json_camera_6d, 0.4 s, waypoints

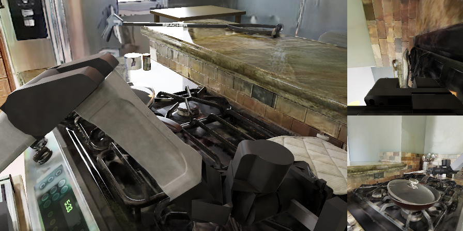R 239 95 557, 86 -9 50, -13 91 39, 5. Camera 445, 0 -89 -45
{"arm": {"position": [0.239, 0.095, 0.557], "rotation": [0.494, 0.401, -0.772, -0.131, 0.912, 0.390], "gripper": 0.005}}

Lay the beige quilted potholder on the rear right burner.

{"arm": {"position": [0.235, 0.098, 0.569], "rotation": [0.510, 0.406, -0.758, -0.148, 0.910, 0.387], "gripper": 0.000}}
